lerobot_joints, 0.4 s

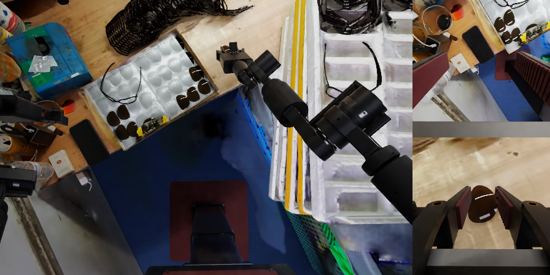R joints -17 101 74 18 6 14 40, 687 -73 28, 59 8 -80, 8 -100 -4, 35. L joints 50 73 -97 -114 -49 143 -49, 372 453 308, 0 -3 -100, -3 -100 3, 86. Camera 225 29 1141, 11 -1 -99, -2 -100 1
{"right_j1.pos": -17.1, "right_j2.pos": 101.3, "right_j3.pos": 74.1, "right_j4.pos": 18.2, "right_j5.pos": 5.8, "right_j6.pos": 13.8, "right_j7.pos": 40.1, "right_grip.pos": 41, "left_j1.pos": 50.3, "left_j2.pos": 72.6, "left_j3.pos": -96.6, "left_j4.pos": -114.0, "left_j5.pos": -48.9, "left_j6.pos": 142.5, "left_j7.pos": -49.1, "left_grip.pos": 100}

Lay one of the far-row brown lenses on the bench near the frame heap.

{"right_j1.pos": -18.4, "right_j2.pos": 101.1, "right_j3.pos": 72.7, "right_j4.pos": 16.2, "right_j5.pos": 5.8, "right_j6.pos": 14.8, "right_j7.pos": 41.1, "right_grip.pos": 66, "left_j1.pos": 50.3, "left_j2.pos": 72.6, "left_j3.pos": -96.6, "left_j4.pos": -114.0, "left_j5.pos": -48.9, "left_j6.pos": 142.5, "left_j7.pos": -49.1, "left_grip.pos": 100}
